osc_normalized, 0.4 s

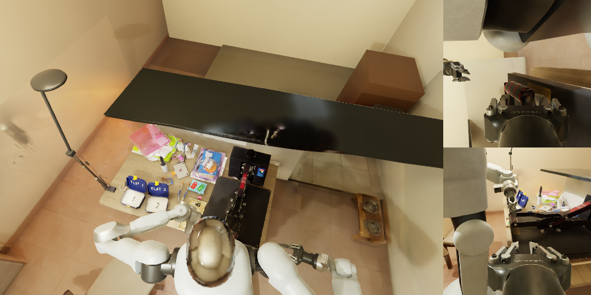R 89 -324 273, 42 80 -42, 89 -46 0, 23. L 187 -73 179, -25 -85 -45, 18 42 -89, 52. Camera -101 -20 1455, 56 -2 -83, -2 -100 1

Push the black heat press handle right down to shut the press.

[0.000, 0.000, 0.000, 0.000, 0.000, 0.000, 0.53, 0.009, -0.005, -0.051, 0.023, -0.034, -0.007, -0.01]
